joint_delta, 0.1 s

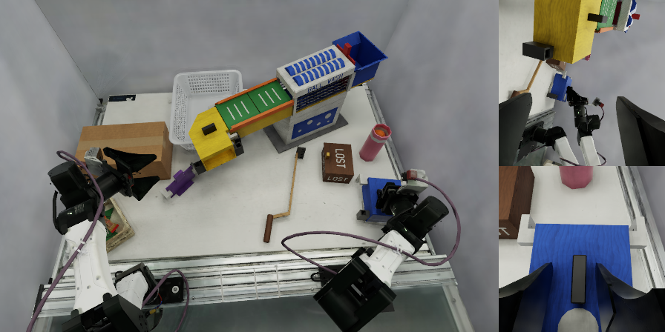R joints -55 45 14 3 -43 -19, 224 -438 100, 93 -14 -34, -15 -99 -2, 42. L joints 25 54 44 -22 60 -62, 268 248 259, 75 -61 -26, 21 -16 96, 82. Camera -141 10 932, 51 -3 -86, -7 -100 -1

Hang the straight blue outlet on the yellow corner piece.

R501498504499518499499 L500500500500500500501
